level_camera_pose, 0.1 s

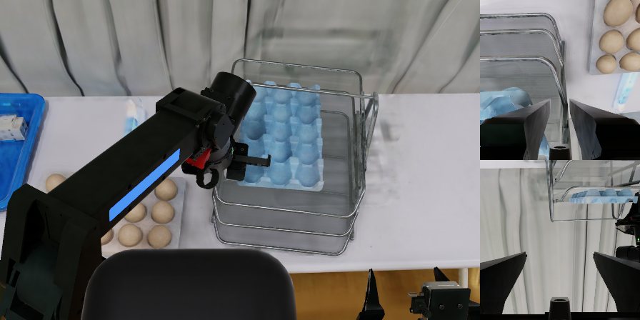R 235 613 264, -5 12 99, -100 -1 -5, 86. L -19 693 494, 4 92 38, -99 -1 13, 25. Camera 856, 2 80 59, 100 -3 0
R559653316495512599400499495086 L495673373504592538401499513025

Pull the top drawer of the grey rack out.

L495673373505592538401499513021
